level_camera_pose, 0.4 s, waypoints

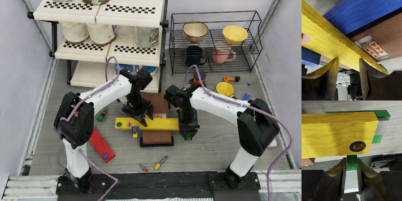R 146 866 366, 13 99 -4, 99 -13 -2, 18. L -29 853 435, 14 98 -11, 61 0 79, 37. Camera 953, -1 85 53, 100 1 0
R536717341513599496599487498018 L493713359514598489561500579037

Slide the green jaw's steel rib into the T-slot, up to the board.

R528717343503600500600497502000 L493716359511599489561501579036
